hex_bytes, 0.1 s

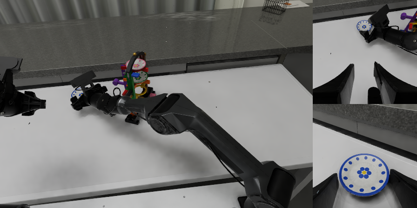R -315 555 635, -63 43 65, 72 -1 70, 75. L -331 356 383, -2 71 70, 100 6 -4, 32. Camera 582, -3 70 72, 100 4 0

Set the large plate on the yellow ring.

9118187898098527E4521800800800800800800AC4
